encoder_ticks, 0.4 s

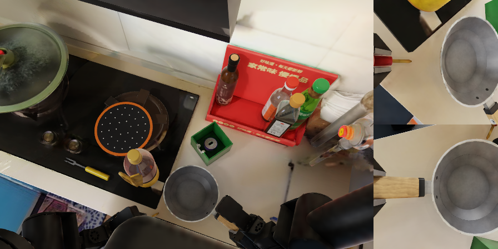R joints 78 -166 -16 -128 -99 -1 -30, 215 -107 67, 8 24 -97, 95 -32 0, 30. L joints 42 55 -30 -127 22 24 13, 142 162 11, 45 -41 -80, -67 -74 0, 16. Camera 148 22 886, 36 13 -93, 34 -94 0
2940,154,1861,594,921,2041,1712,30,2526,2679,1705,608,2294,2319,2191,16

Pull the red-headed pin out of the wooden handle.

2940,154,1861,594,921,2041,1712,0,2527,2677,1703,610,2288,2313,2195,35
